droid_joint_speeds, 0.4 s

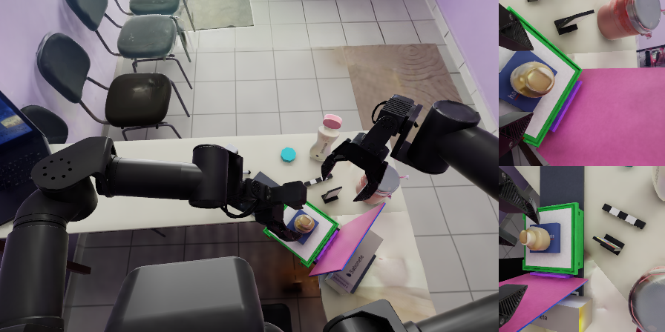R joints 38 -114 -31 -100 153 31 -79, 361 -312 213, -26 23 -94, -66 -75 0, 84. L joints -88 12 -101 -103 74 39 -7, 309 -219 100, -9 -64 -77, -99 14 0, 75. Camera 81 -72 919, 45 -2 -89, -4 -100 0

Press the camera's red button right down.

[0.00, 0.00, 0.00, 0.00, 0.00, 0.00, 0.00, 0.18, -0.04, 0.14, 0.12, -0.15, 0.02, 0.11, -0.04, 0.26]
